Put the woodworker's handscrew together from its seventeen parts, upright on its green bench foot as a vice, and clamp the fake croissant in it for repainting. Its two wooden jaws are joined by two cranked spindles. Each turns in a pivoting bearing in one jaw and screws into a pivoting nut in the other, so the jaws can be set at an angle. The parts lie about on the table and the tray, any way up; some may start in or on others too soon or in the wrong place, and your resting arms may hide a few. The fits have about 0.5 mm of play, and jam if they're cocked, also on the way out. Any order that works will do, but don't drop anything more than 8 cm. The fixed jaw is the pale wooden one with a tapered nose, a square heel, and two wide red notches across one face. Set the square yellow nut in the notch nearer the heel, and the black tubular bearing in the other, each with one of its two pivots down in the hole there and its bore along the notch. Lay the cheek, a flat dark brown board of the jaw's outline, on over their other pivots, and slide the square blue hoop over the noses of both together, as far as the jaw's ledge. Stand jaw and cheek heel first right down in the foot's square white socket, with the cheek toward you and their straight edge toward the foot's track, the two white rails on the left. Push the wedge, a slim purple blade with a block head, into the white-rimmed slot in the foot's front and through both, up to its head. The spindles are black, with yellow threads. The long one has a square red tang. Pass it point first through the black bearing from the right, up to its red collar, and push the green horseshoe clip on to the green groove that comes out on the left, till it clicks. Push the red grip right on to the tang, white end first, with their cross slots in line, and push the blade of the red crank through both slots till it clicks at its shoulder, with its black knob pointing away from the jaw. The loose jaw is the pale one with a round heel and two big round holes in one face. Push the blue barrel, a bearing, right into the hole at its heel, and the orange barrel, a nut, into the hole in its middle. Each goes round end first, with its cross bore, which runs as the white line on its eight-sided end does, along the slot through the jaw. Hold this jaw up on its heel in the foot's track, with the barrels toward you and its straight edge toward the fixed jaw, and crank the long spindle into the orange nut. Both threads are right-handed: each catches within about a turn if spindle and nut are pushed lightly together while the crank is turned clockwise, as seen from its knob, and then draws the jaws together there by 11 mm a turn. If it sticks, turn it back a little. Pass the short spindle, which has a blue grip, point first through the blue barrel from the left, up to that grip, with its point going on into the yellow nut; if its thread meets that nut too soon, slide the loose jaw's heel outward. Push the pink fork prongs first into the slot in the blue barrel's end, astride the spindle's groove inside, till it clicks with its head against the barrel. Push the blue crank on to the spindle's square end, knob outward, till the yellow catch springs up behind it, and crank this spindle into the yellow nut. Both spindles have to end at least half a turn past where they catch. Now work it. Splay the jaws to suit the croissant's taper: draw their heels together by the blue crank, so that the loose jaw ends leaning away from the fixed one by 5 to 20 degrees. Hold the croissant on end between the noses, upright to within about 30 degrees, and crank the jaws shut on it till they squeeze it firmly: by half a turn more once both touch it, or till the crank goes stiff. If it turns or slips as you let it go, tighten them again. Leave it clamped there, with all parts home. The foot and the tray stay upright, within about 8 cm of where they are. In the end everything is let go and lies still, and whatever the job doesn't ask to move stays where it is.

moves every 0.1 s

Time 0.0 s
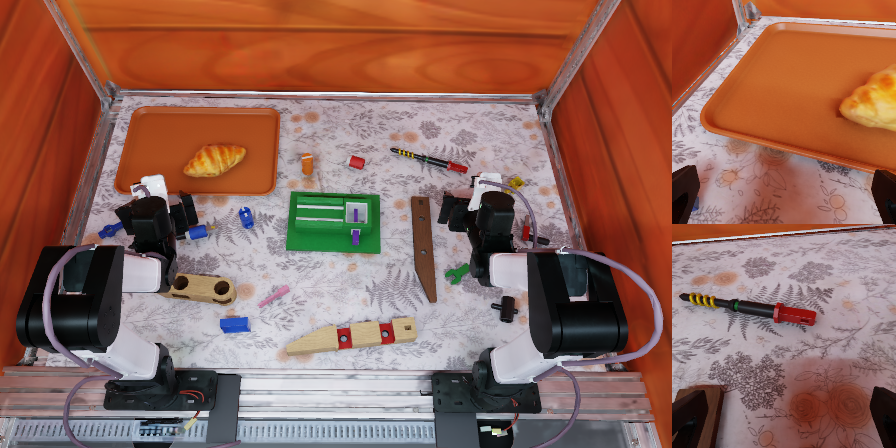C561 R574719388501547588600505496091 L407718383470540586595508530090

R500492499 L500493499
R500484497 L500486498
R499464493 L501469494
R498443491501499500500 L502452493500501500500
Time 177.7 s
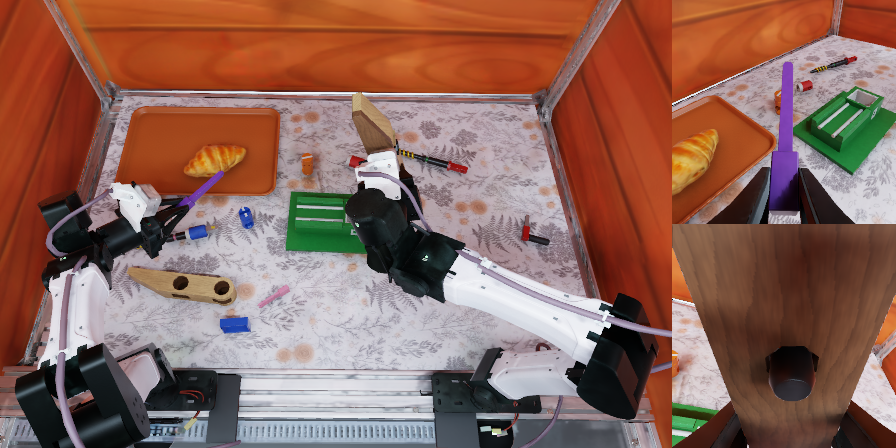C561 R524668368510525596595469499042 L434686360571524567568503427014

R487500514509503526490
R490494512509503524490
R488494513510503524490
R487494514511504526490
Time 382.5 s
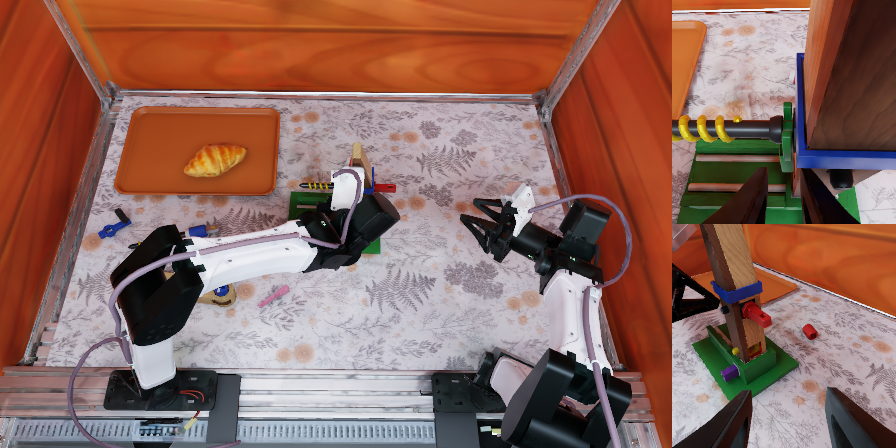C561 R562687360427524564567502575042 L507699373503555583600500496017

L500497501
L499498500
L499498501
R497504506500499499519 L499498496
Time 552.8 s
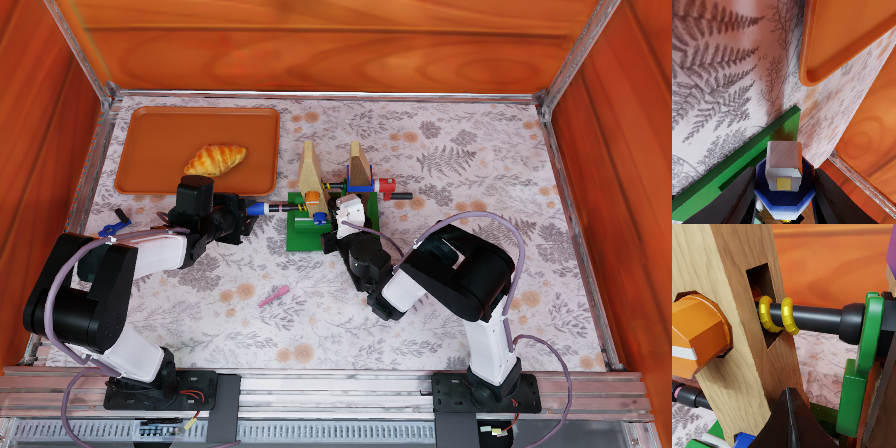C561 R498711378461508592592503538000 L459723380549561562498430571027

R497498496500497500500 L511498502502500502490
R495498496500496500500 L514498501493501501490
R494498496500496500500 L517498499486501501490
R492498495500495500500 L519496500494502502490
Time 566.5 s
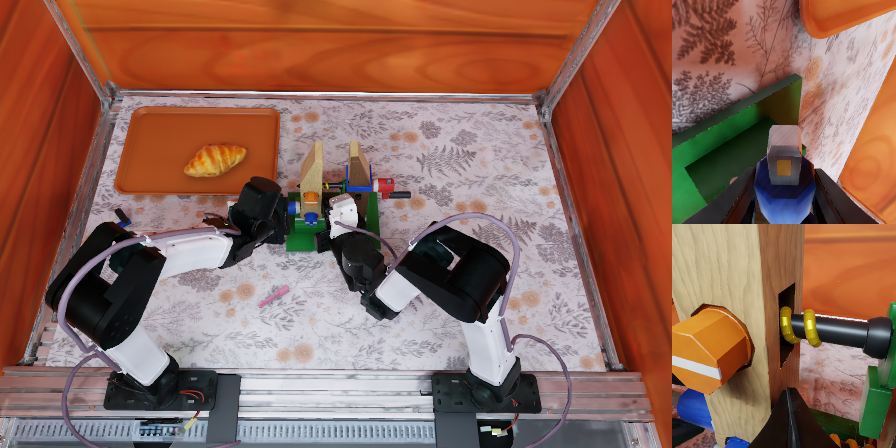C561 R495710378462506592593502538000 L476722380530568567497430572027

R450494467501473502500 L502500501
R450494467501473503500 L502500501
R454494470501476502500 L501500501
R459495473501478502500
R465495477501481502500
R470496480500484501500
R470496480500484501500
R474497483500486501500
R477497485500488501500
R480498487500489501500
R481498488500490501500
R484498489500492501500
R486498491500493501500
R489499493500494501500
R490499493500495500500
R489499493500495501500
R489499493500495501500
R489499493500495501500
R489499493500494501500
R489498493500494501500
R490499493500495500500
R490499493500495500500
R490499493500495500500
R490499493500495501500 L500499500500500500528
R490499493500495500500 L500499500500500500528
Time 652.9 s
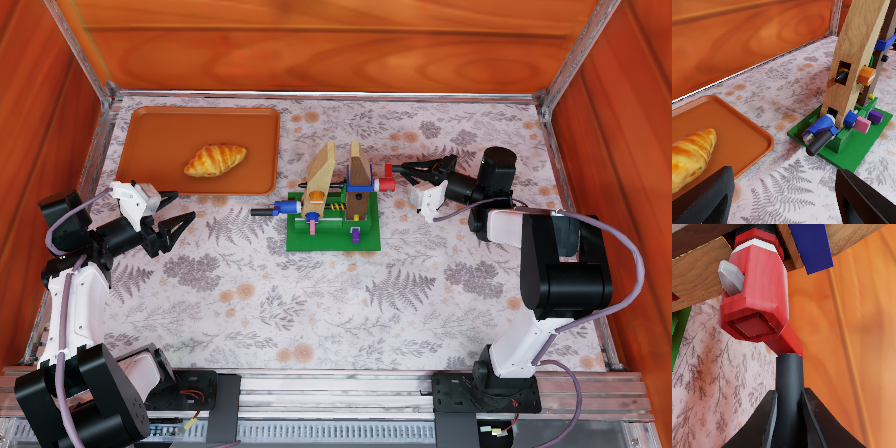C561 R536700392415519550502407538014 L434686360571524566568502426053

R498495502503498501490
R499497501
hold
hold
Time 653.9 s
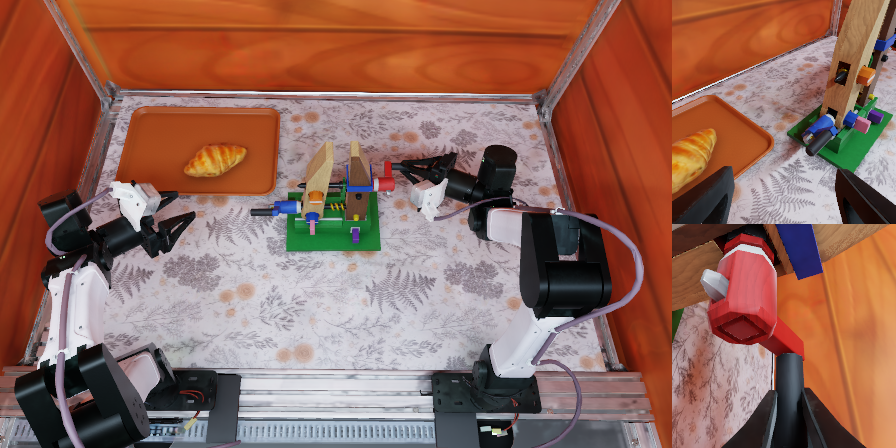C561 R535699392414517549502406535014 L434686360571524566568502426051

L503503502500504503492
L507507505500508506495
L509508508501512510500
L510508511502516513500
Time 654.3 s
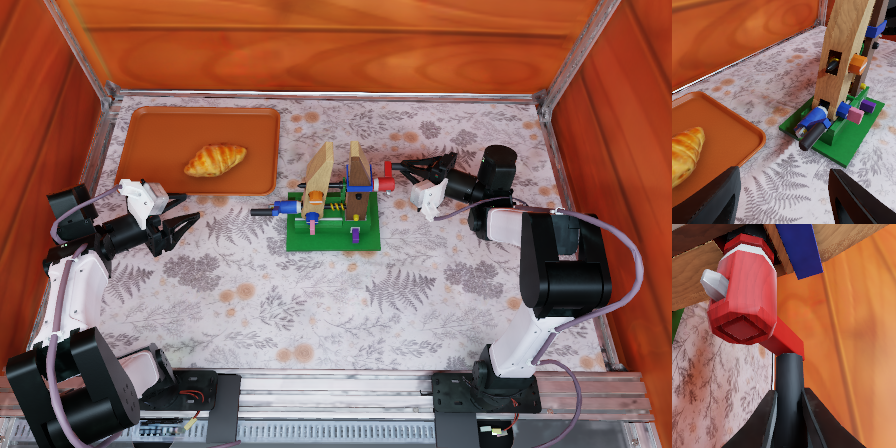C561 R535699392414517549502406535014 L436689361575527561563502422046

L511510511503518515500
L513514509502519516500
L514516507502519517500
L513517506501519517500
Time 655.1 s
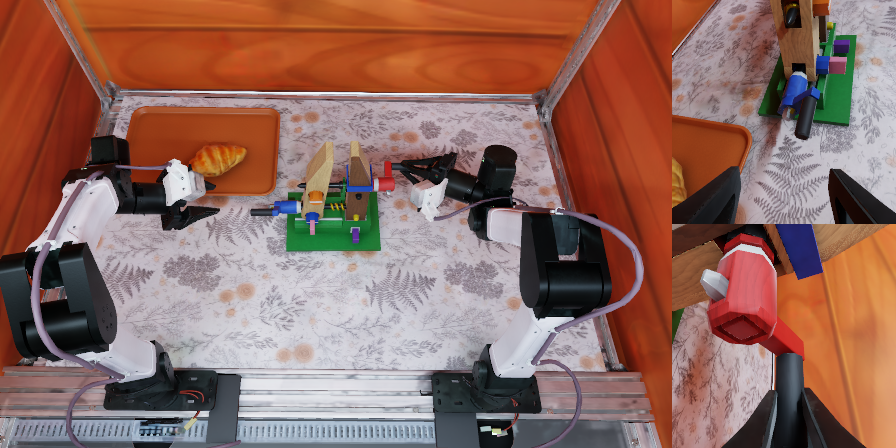C561 R535699392414517549502406535014 L445697369580552530522521405046

L513519503499518515500
L509514501498513510500
L508514500498509507500
L507512499498506505500
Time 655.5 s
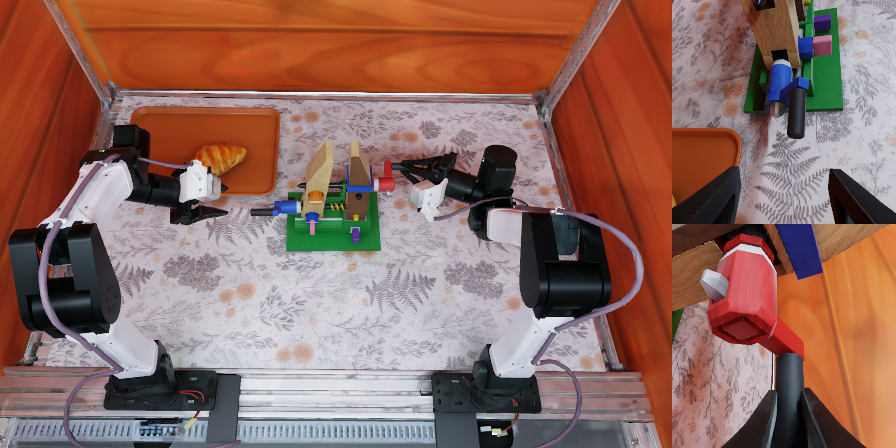C561 R535699392414517549502406535014 L449702370577560520508523403046

L509512501498505504500
L508511502498504503500
L506509504498503502500
L505508506
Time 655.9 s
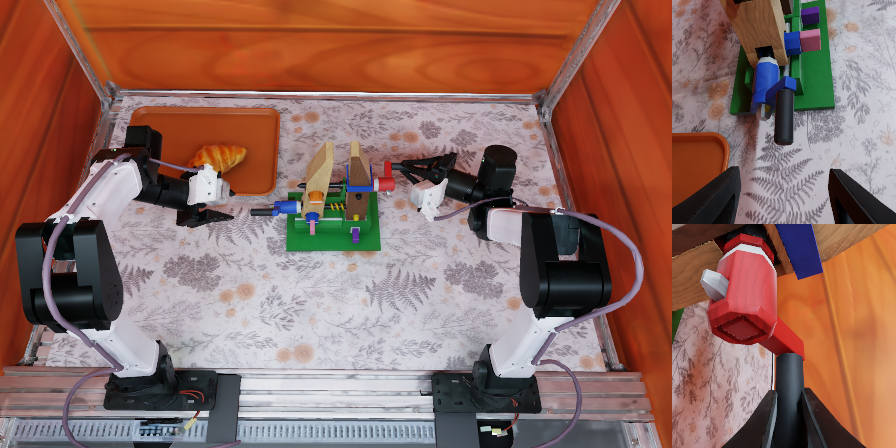C561 R535699392414517549502406535014 L451705369576563516503521402046

L506507507
L507507508
L506507508
L504507507
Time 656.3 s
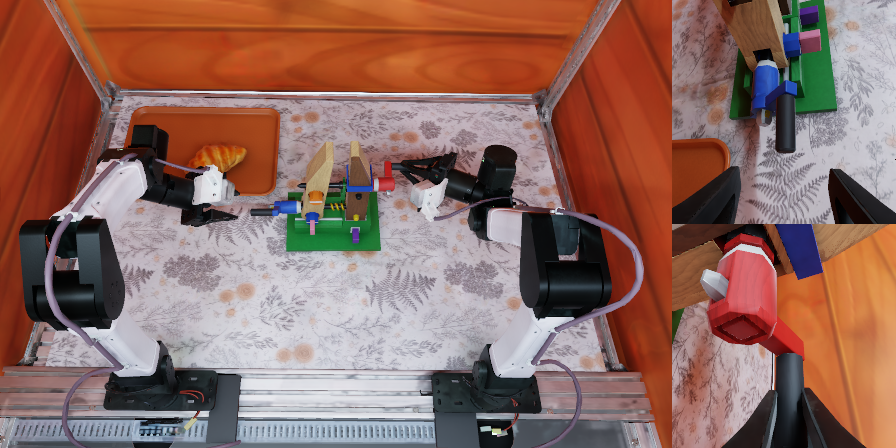C561 R535699392414517549502406535014 L453705370576563516501523403046

L502506505
L501506503
L501506503497499499500
L501506502497499499500
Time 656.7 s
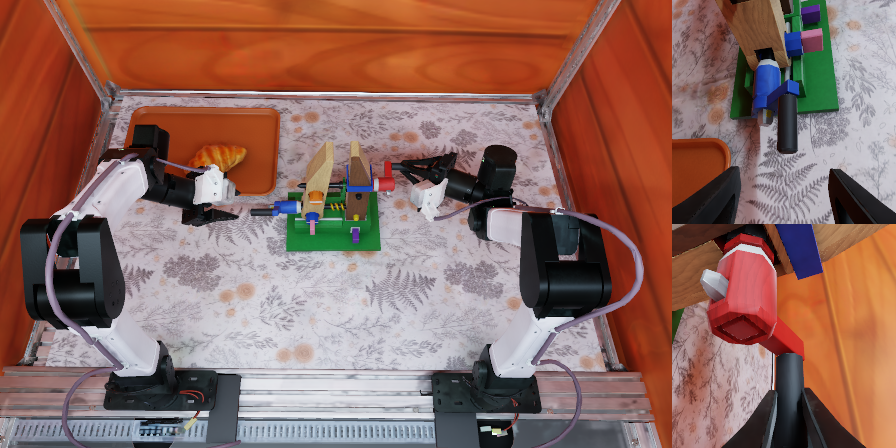C561 R535699392414517549502406535014 L453706370576563515501522402046

L501505502
L501502502
hold
hold
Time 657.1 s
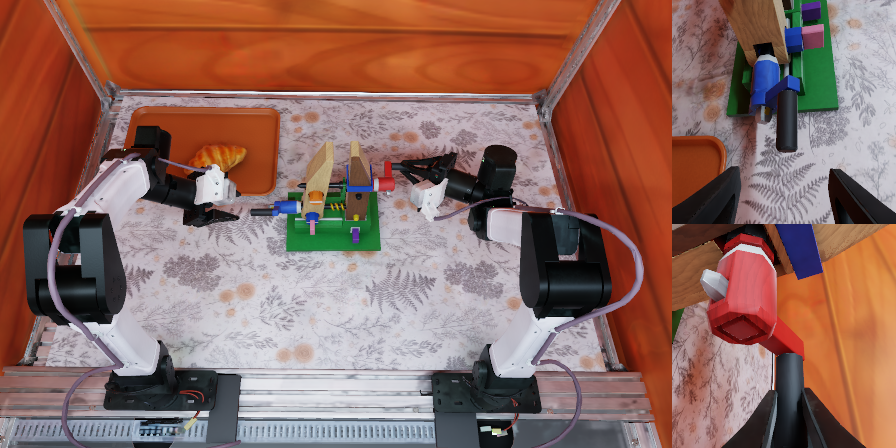C561 R535699392414517549502406535014 L453707370576564515502520402046

hold
hold
hold
hold
hold
L501498500
L501498501
L501498501
L500498501
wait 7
L504504501
L508508501
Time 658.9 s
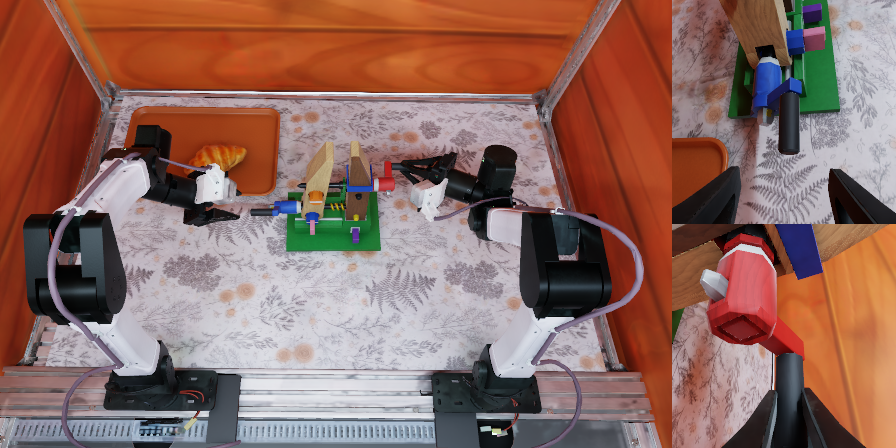C561 R535699392414517549502406535014 L454707371576563515502521402046

L515514501
L517520500
L516524498497499500500
L509520498497498501500
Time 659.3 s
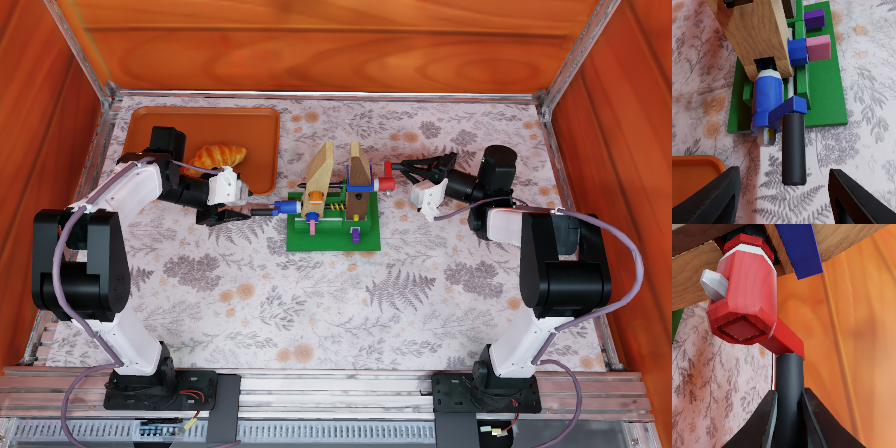C561 R535699392414517549502406535014 L460710372577562515501522403046

L507517499498498501500
L506515499498498502500
L506517497497498502500
L506519496497498502500
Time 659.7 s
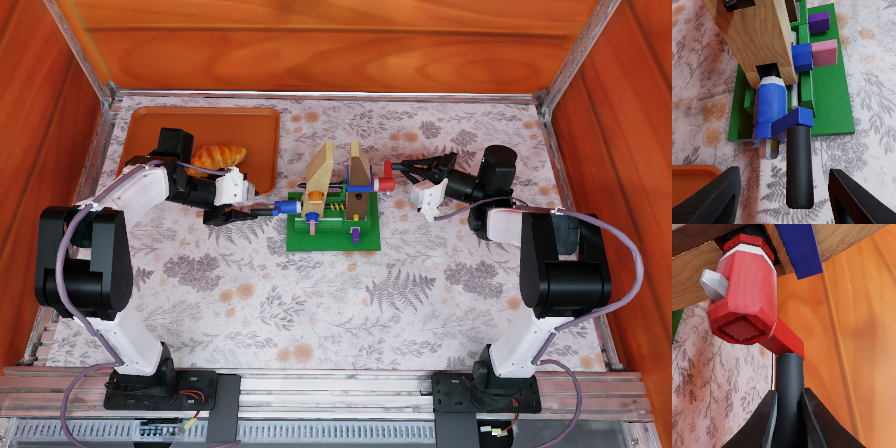C561 R535699392414517549502406535014 L462711373578561516501523403046

L503518496497498502500
L503518496497498503500
L504517497497498503500
L503516496497498503500
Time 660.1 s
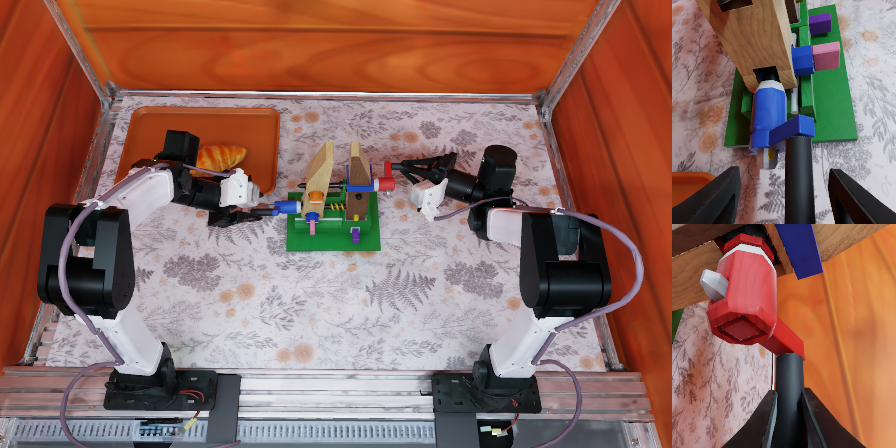C561 R535699392414517549502406535014 L465713373578560515501523403046

L500516496497498503500
L497515496497498504500
L496514495497498504500
L496514495497498504500
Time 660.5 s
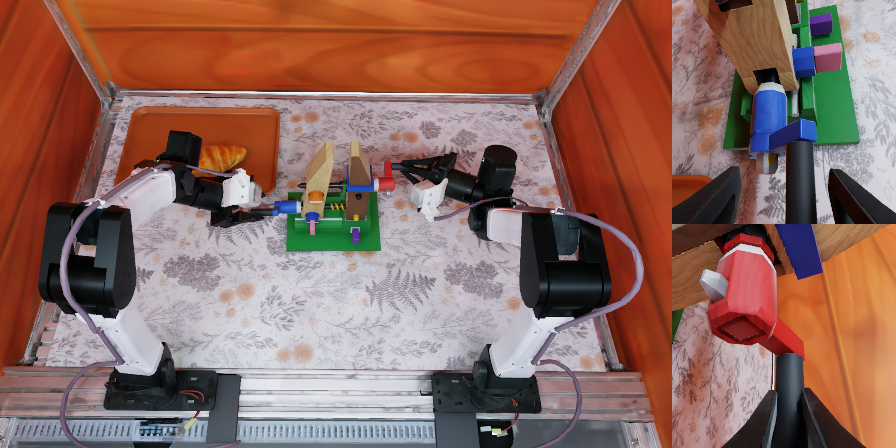C561 R535699392414517549502406535014 L465713374578561516502523403046

L496513495497499504500
L497511495498499503500
L498507497
L499504497
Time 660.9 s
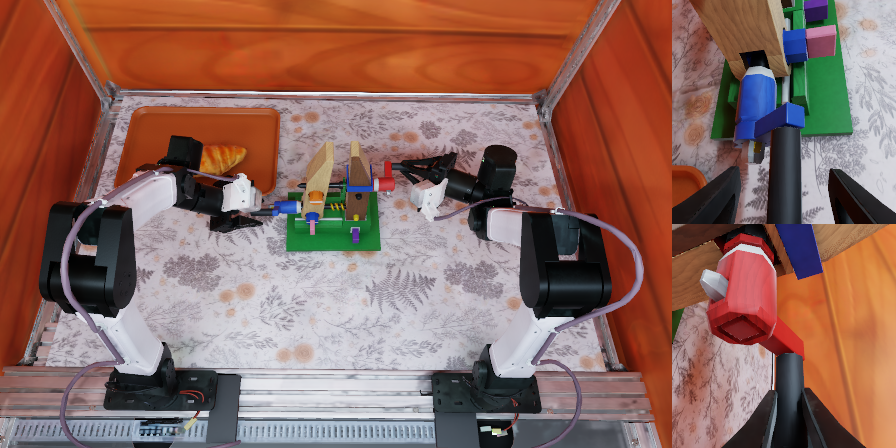C561 R535699392414517549502406535014 L464716372576563515502520402046

hold
hold
L501499500500500500460
L501499500500500500460
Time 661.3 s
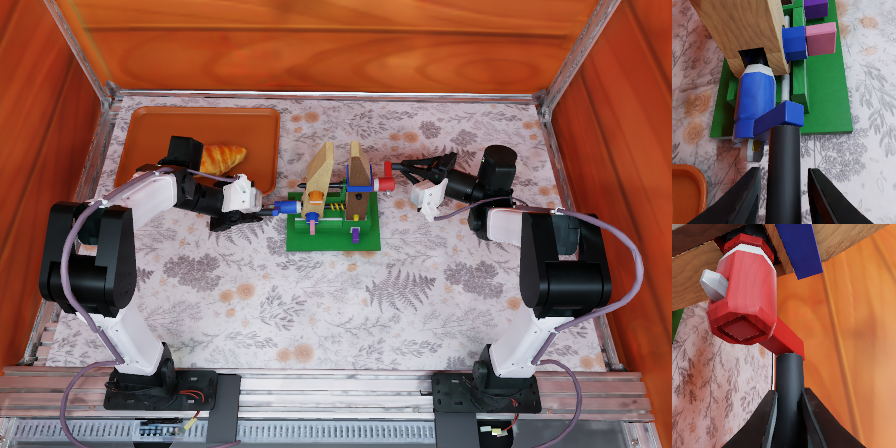C561 R535699392414517549502406535014 L464717372576563515502520402020

L500499500500500500477
L500499500500500500486
L500499500500500500486
L500499500501500500486
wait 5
L500498501
L500498501
L500498501
L500498501
L500498501
L500498501
L500498501
L500498501
L500498501
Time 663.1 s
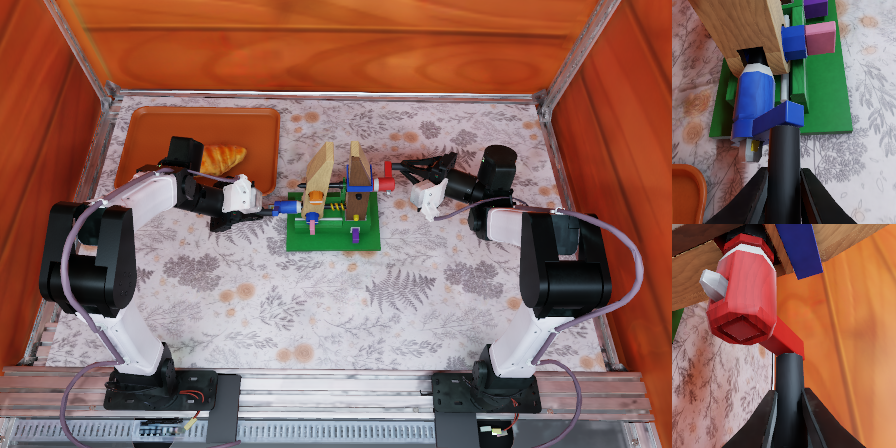C561 R535699392414517549502406535014 L464717372576563515502521402015

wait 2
L503498496499501498490
L505497493498502497490
L508497488496503496490
L511496484495504495490
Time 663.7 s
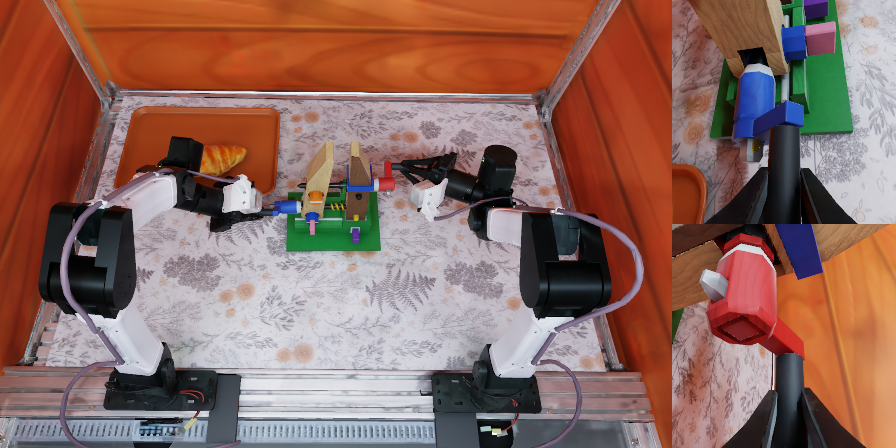C561 R535699392414517549502406535014 L464717372576563515502521402015

L512501482494504495490
L512506480493504495490
L511510480493504496490
L511512482494503496490
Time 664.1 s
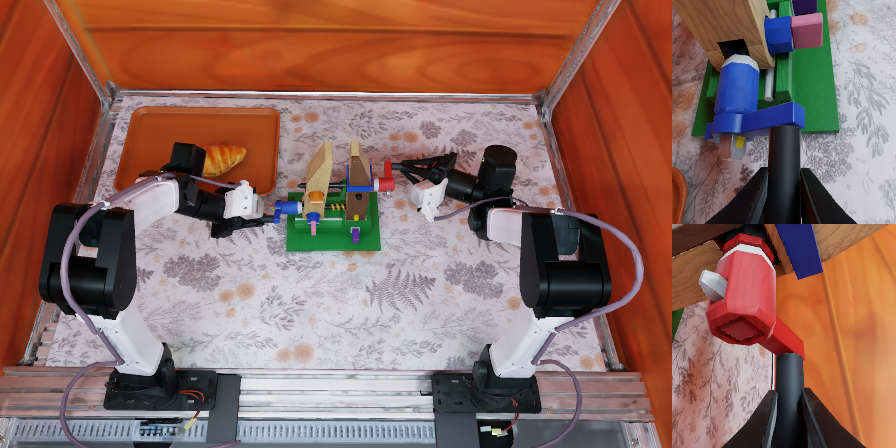C561 R535699392414517549502406535014 L465720369575564513502518402015

L511514484495503496490
L511515485495504496490
L511515487495504496490
L511517487494504497490
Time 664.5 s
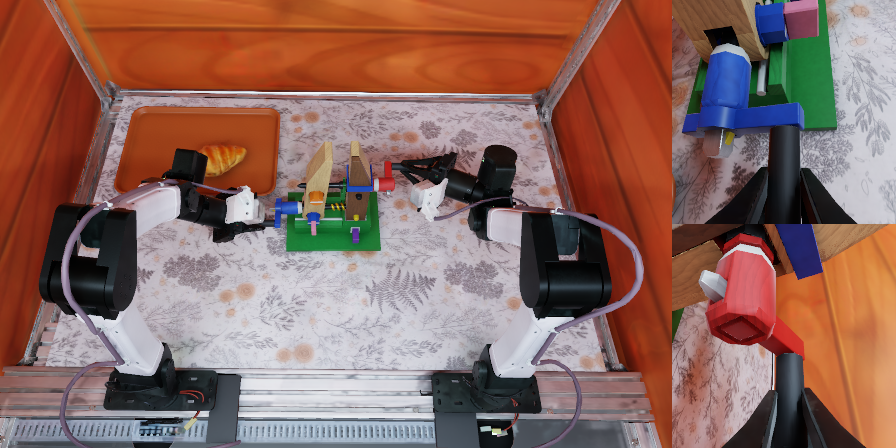C561 R535699392414517549502406535014 L465722368575564515503519402015

L511520488494504497490
L511520491494504497490
L509517495496503497490
L508513497497503498490
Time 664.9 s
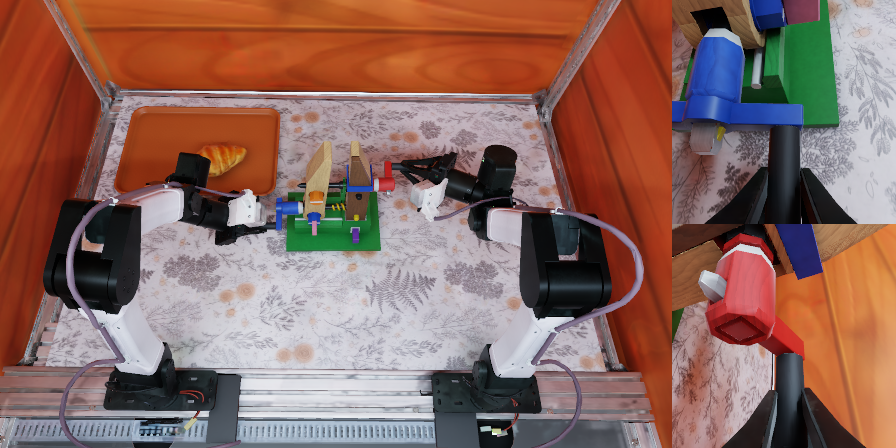C561 R535699392414517549502406535014 L465725369575565514503518402015

L508510498498503498490
L505506502500502498490
L503502507503501498490
L503501506502501498490
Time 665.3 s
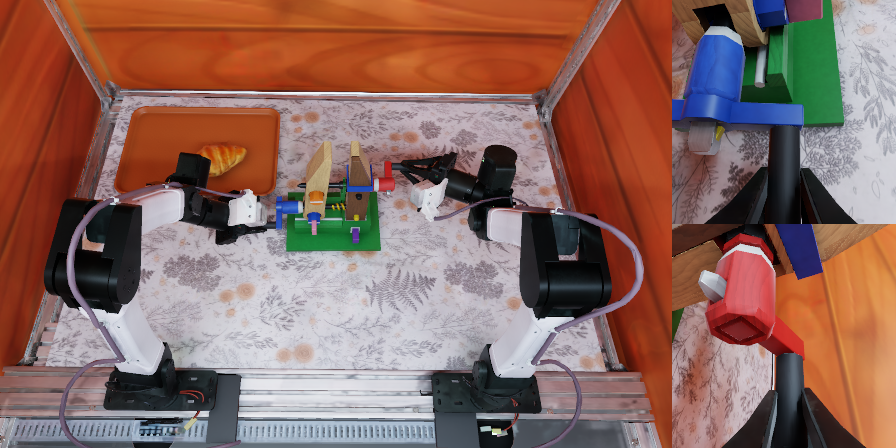C561 R535699392414517549502406535014 L465726369575565515503520402015

L504502505
L504502503
L504502503
L504502503
L504502503
L503502503
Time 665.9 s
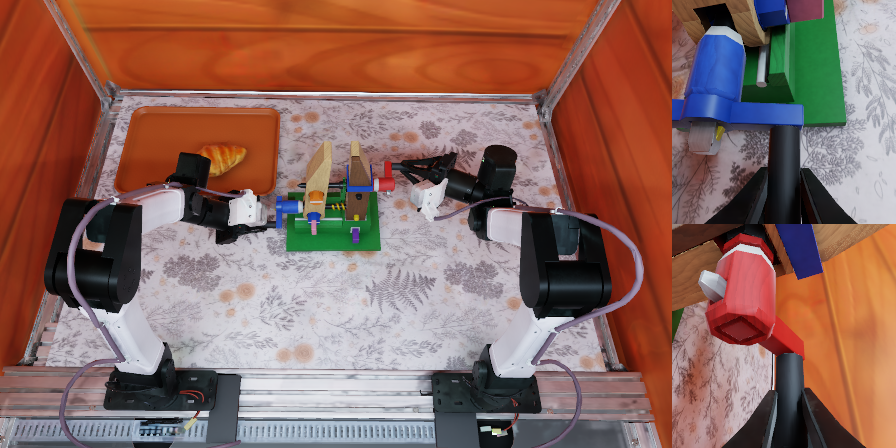C561 R535699392414517549502406535014 L465726370575565516503520402015

L503502503
L503500503
L503499502
L503498502
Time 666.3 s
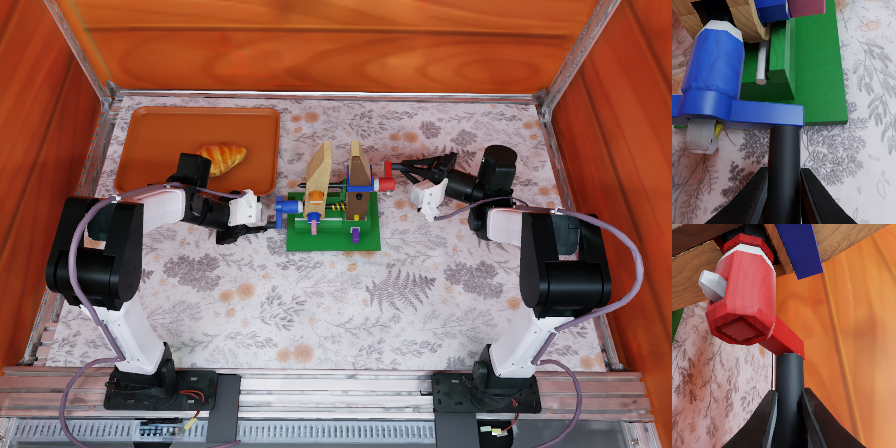C561 R535699392414517549502406535014 L465727370575565515503520402015

L503498502
L504501500500502498490
L504503498499502498490
L505504497498503497490
L506505494497503497490
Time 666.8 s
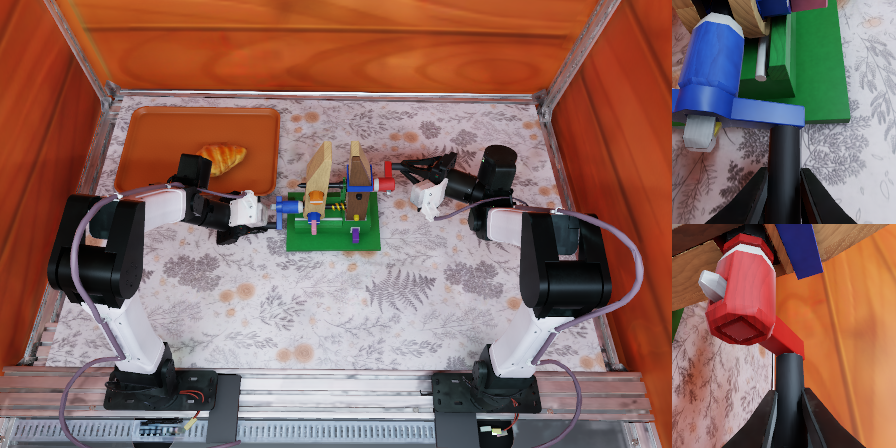C561 R535699392414517549502406535014 L465728370575565515503520402015

L506506492496503497490
L506504490495503497490
L506505492495503497490
L506505494496503497490
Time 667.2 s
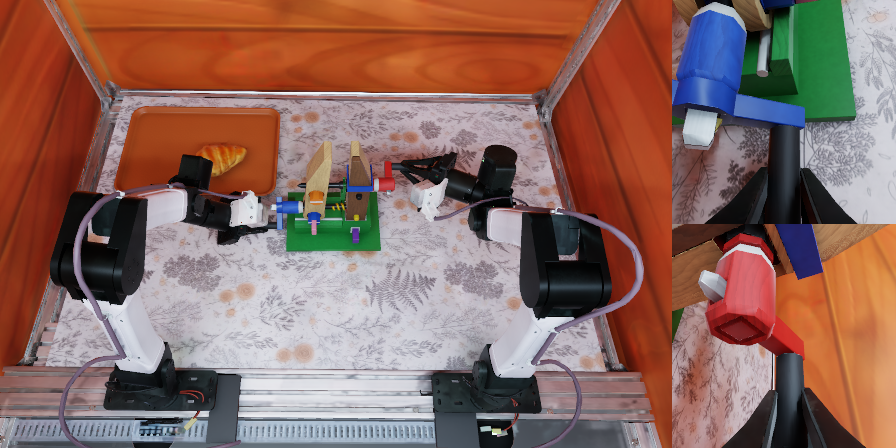C561 R535699392414517549502406535014 L465729371575565516503520402015

L506506496496503497490
L505505498496503497490
L505505499496503498490
L505504499497503498490
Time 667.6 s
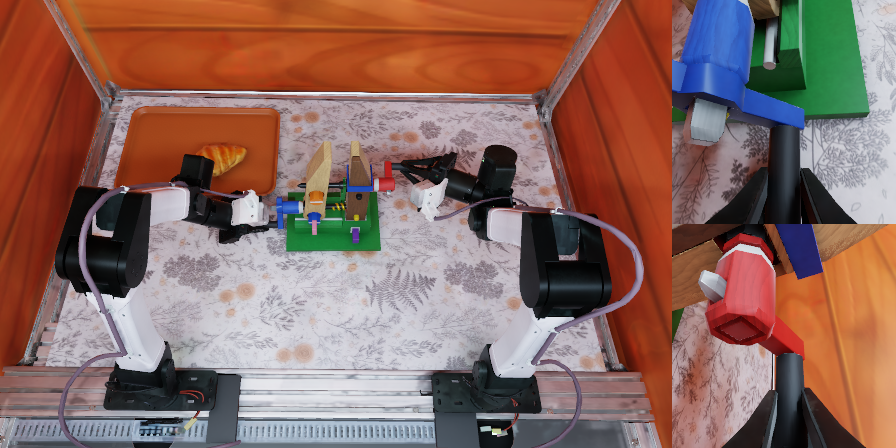C561 R535699392414517549502406535014 L466731373575565515503520402015

L505504500498503498490
L505504501498503498490
L504504502498503498490
L504503500498503498490
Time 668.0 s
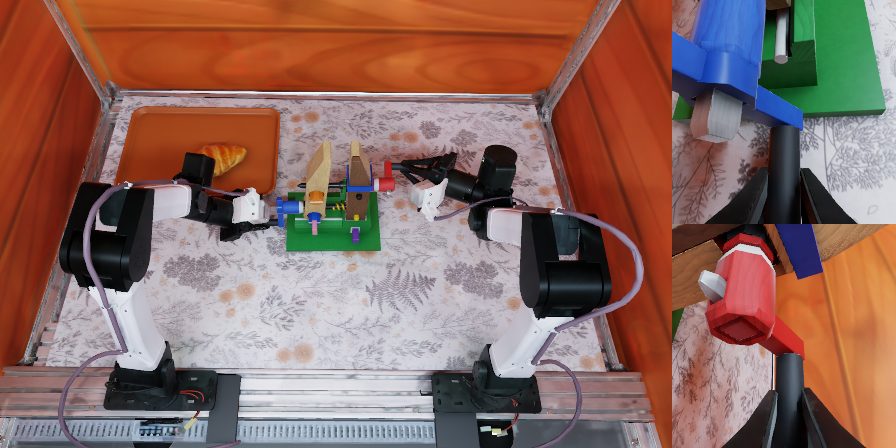C561 R535699392414517549502406535014 L466733375575564516504520402015

L504502501499503498490
L504501502499503498490
L504501504499503498490
L504501505500503498490
